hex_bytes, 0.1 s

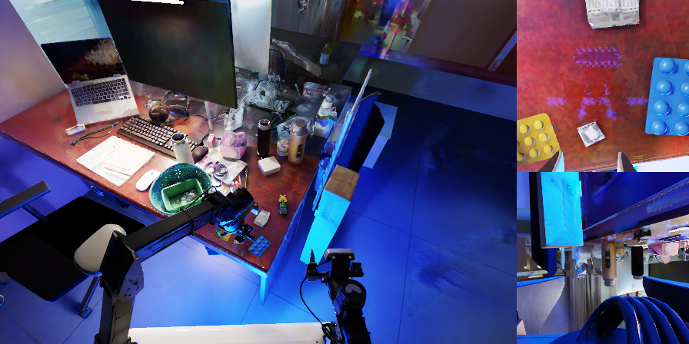R 223 751 303, -4 27 96, -100 -4 -3, 88. L -63 772 386, 15 97 19, 80 -1 -60, 32. Camera 839, 1 76 65, 100 -1 0

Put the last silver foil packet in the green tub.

8008008008008008000007D07FD82B8517DE6A3A44
